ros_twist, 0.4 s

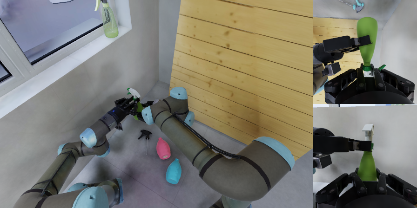R 459 128 341, 27 92 -28, 96 -28 0, 60. L 456 132 428, 91 -42 -5, 41 91 -6, 28. Camera -114 -92 1083, 64 12 -76, 18 -98 0

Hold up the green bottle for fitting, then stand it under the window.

right_twist: {linear: {x: 0.000, y: 0.000, z: 0.000}, angular: {x: 0.00, y: 0.00, z: 0.00}}
right_gripper: {position: 0.021}
left_twist: {linear: {x: 0.000, y: 0.000, z: -0.011}, angular: {x: 0.00, y: 0.00, z: 0.00}}
left_gripper: {position: 0.000}
